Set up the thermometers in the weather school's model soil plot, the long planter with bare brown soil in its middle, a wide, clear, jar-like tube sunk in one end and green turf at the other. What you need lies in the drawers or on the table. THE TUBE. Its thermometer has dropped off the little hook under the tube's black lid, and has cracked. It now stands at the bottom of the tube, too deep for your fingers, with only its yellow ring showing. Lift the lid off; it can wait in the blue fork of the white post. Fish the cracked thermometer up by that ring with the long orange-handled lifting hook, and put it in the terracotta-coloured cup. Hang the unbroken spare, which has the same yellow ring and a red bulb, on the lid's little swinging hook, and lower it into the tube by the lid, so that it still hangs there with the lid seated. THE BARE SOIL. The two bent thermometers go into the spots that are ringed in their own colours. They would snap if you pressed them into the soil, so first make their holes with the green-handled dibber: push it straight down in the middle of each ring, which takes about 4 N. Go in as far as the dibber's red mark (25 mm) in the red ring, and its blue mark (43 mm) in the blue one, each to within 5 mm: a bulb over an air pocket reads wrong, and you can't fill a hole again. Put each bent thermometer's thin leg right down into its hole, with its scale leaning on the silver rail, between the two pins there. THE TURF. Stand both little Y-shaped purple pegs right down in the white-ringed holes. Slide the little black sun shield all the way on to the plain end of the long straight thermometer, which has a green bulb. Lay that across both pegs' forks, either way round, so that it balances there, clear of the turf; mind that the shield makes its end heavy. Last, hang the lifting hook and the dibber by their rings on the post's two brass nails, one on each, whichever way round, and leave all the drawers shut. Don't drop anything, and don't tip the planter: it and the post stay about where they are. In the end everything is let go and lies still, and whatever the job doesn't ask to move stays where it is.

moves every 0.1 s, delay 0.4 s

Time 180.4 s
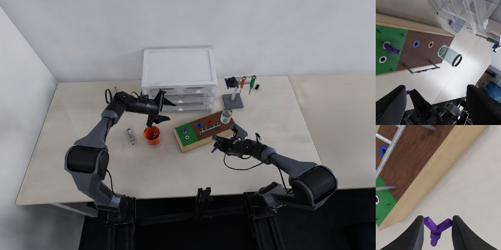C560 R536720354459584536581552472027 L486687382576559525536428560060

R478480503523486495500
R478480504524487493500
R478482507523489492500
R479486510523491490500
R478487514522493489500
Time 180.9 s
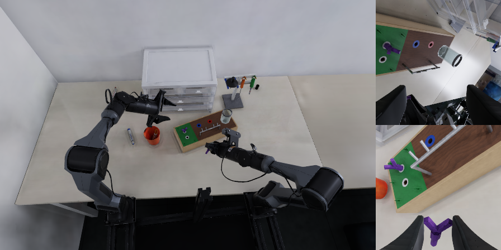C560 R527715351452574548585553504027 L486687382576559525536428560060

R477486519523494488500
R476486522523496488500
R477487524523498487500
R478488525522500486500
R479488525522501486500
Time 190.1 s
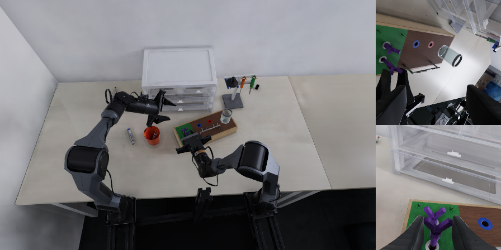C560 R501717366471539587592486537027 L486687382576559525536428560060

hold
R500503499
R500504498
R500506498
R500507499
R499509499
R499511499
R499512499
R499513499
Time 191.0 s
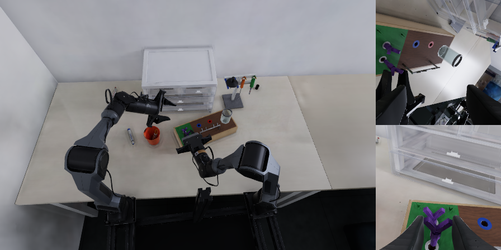C560 R501717366471539587592486537027 L486687382576559525536428560060

R499513499
R500512499
R500511498
R500507499
R500505499
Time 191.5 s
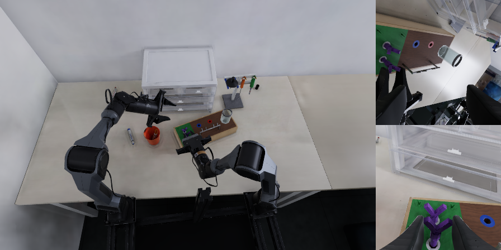C560 R501719366470537588592487537027 L486687382576559525536428560060

R500505499
R500505499
R500505499
R500505499
R500505499
R500504499
R500503499
R500502499
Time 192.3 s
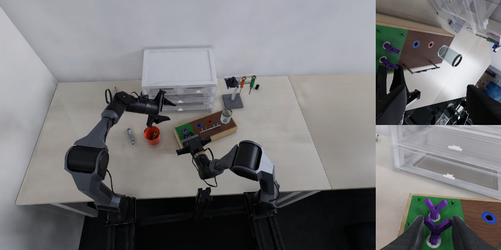C560 R501721366470538588592486537027 L486687382576559525536428560060

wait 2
R500503499
R500504499
R500504499500500499516
R500503499499500499516
R500501499500500499510
hold
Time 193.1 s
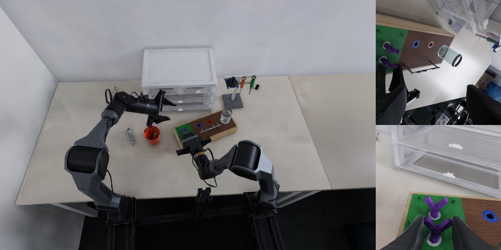C560 R501722366470538588592486537027 L486687382576559525536428560060

hold
hold
hold
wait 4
R502497492 L485500500504498503500
R505495484 L469501501509497507500
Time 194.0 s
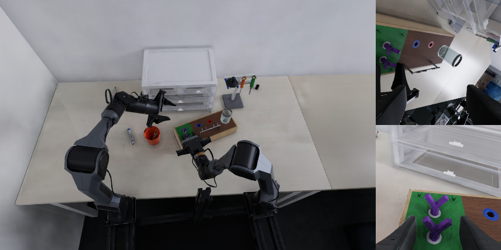C560 R501723366471539587592485537043 L486687382576559525536428560060

R506492480 L462501501511497509500
R507486480500500504500 L456503505512497511495
R506483482499500507500 L455505506512497513495
R506483484499500508500 L457507506511498512500
R504483490498500512500 L459510512510499513495
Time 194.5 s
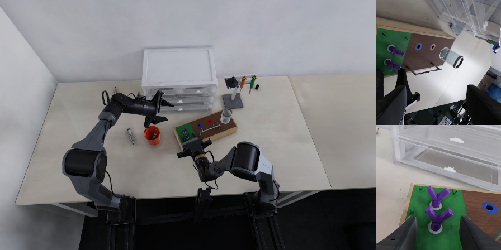C560 R502723363471540587591484537043 L482687381574560529537427558060

R502482496497500515500 L460514517509500514495
R500481499496500517500 L461516520508501514500
R499481500496499518500 L463519525507502514500
R498483500495498517500 L464520528507503514500
R498484500495498517500 L465520530506503514500
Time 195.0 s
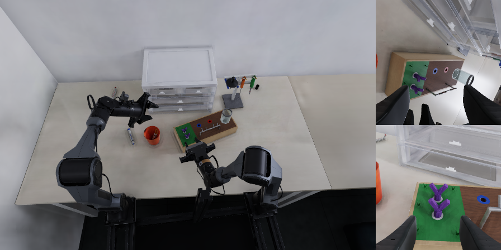C560 R505718356468539586592492538043 L466688383563566540547426548053

R498484500494497517500 L466521530506504514495
R498483500494497517500 L465521530506505514495
R499484500494497517500 L466521529505505514500
R498483499495498517500 L465520530505506514494
R499483499495498517500 L465520530505506514495
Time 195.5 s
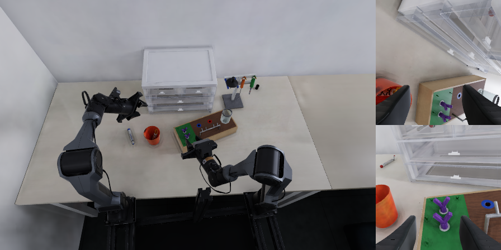C560 R505711356459536584591516538043 L452696391552573543561432541051

R499483500494497516500 L465520529506506514500
R499482500494497516495 L465521529506507515500
R498482499494497516495 L464521529506507515500
R498482499494497516500 L465520529505507515500
R499482499494497516500 L465519529505508514495
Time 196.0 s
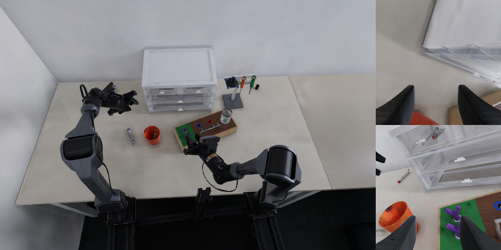C560 R506705357450532581584539537043 L440705402542579544575442531043

R499481499494497517500 L464519529505508515495
R499482499494497516500 L465519528506508514495
R499480499494497516500 L465519528506508514500
R500480499494496516500 L465519529506508515500
R500481499494496515500 L467517527505507514500
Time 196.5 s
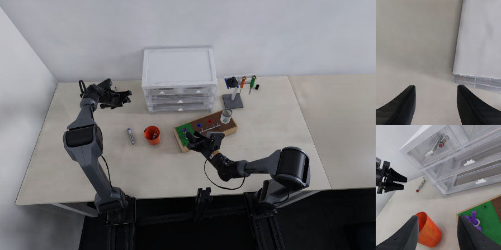C560 R507698357442527577573560534038 L428713412532583545587456520040

R500480499494496515500 L466517527505508515500
R499478499493496516500 L465518528505508515500
R499479499494496515500 L468516525505508514500
R499477499494496515495 L467517525505508514500
R499474499494495516495 L466517526506508515500
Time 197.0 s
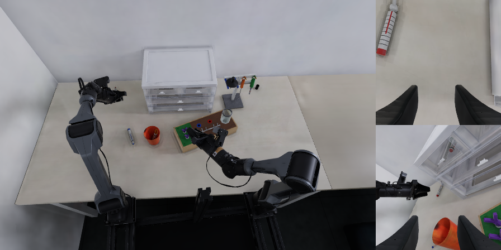C560 R507691358435520573557577529038 L416722422522586547596471507037

R499475499494496515500 L469515525505507514500
R498471500494495516500 L478509516504504510500
R499470500494495515500 L487503508502502505500
R499471500495495514500 L492499504502501503500
R499475500496496512500 L493498503
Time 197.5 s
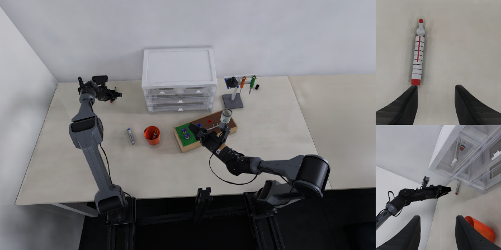C560 R508684358429514569538590522034 L405730431513586549599489494037

R499478500496496510500 L494499502
R499481500497497508500 L494499502
R499482500498497506500 L494499502
R500483500499498505500 L494499502
R500484500499498505500 L494499502
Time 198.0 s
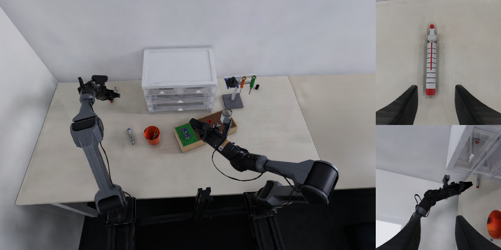C560 R509676358424506564520597514034 L402733433510586550599495490037

R500484500499498505500 L494499502
R500486501499498505500 L494500502
R500488501500499503500 L495500502
R500491501 L496500501
R500492500 L498500501
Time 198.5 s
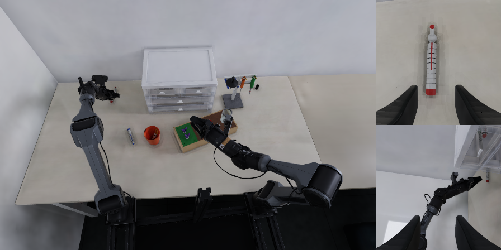C560 R509672358422503562511599510034 L402733433510586550599495490037

R500492500 L498500501
R500492500 L498500501
R500492500 L498500501
R500492500 L498500501
R500492501
R500492501
R500492500
R500493501
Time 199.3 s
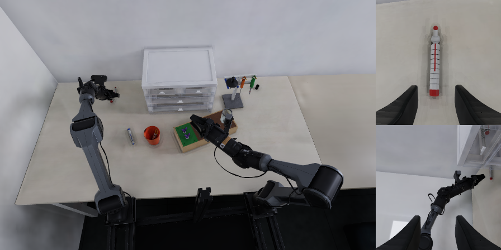C560 R509671358421502561508599508034 L401732433509586551599496490037

R500493501
R500493500
R500493500 L500509503
R500493500 L500517505500502499500
R500493501 L500520505
R500493500 L501518504
R500493500 L502513505
R500494500 L502509505500501499500
R500495501 L503506504
R500495501 L504506503
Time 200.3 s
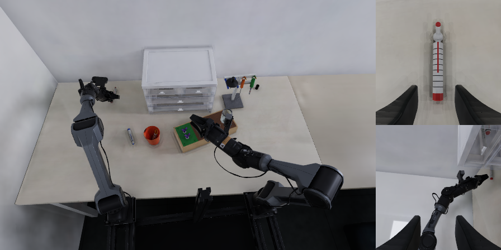C560 R508670358421502561508599508034 L400738434509586551599496488037

R500495501 L504506503
R500495501 L505507503
R500495501 L504508504
R500495501 L504506503
R500496500 L504502502
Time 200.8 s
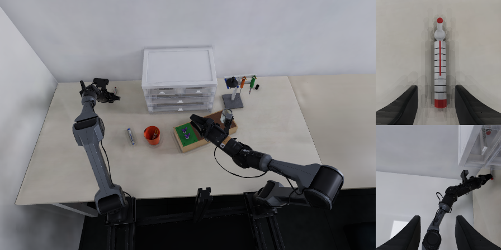C560 R509670358421501561508599508034 L399742436509586550599497487037

R501497500 L504500501
R501497500 L504499501
R500497500 L504498501
R500497500 L504499501
R500497500 L504499501
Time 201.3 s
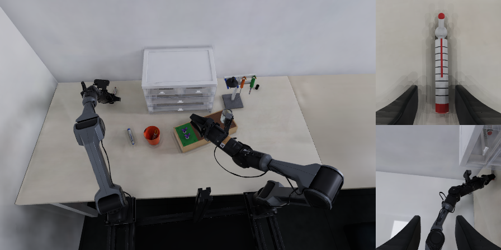C560 R508670358421501561508599509034 L399744436510586550599496488037

R500497500 L504499501
R500497500 L504499501
R500497500 L504499501
R500498500 L503499500
L503500500
L502500500
L502500500
L502500499
L502500499
L502500500
L502500500
L502500499
L502500499
L502501499500500499495
L502501499500500499495
L502501499500500500490
L502501499500500500490
L501501499499500500490
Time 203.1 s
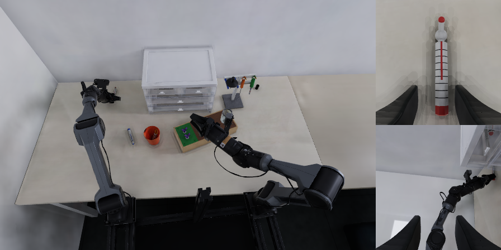C560 R509669358421501561508599509034 L399744437510586551599496488036

L502501498499500500490
L502501498499500499490
L502501498499500500492
L502501498499500500494
L502501498499500500494
